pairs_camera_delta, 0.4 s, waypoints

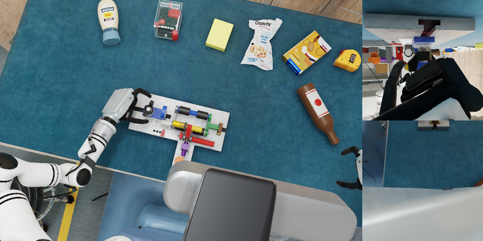R 442 132 925, -55 1 83, 26 -95 18, 71, tips -32 60 139, -36 144 137, -30 80 72, -46 83 67, -64 89 60. L -110 -38 1084, 93 14 35, 9 -98 17, 72, tips 36 59 138, 39 144 136, 32 81 71, 49 85 65, 65 90 57. Camera 1125, 0 -19 -98

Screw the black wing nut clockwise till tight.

R: position x=+0 y=+0 z=+0 rotation rx=+0.0 ry=+0.0 rz=-0.1 grip=+4 thumb thumb_x=+0 thumb_y=+0 thumb_z=+0 index index_x=+0 index_y=+0 index_z=+0 | L: position x=+3 y=+2 z=+6 rotation rx=-2.6 ry=-19.4 rz=-17.8 grip=+4 thumb thumb_x=+0 thumb_y=+0 thumb_z=+0 index index_x=+0 index_y=+0 index_z=+0 ring ring_x=+0 ring_y=+0 ring_z=+0
